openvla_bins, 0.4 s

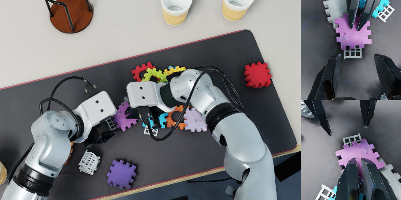R -45 31 946, -76 36 53, -22 -92 31, 7. L -93 52 928, 51 0 86, 49 82 -30, 45. Camera 929, 0 -32 -95

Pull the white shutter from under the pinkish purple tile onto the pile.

128 128 128 128 128 128 20 128 128 128 128 128 128 137
